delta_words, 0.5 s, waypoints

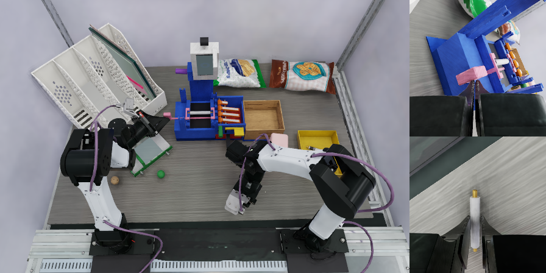R 113 937 280, -24 88 -41, -85 1 52, 11. L -163 858 557, 60 8 79, 55 -76 -34, 0. Camera 964, -2 87 49, 100 2 0

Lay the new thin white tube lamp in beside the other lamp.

R right 3 up 29 near 1 tipaway 1 close 11 L right 0
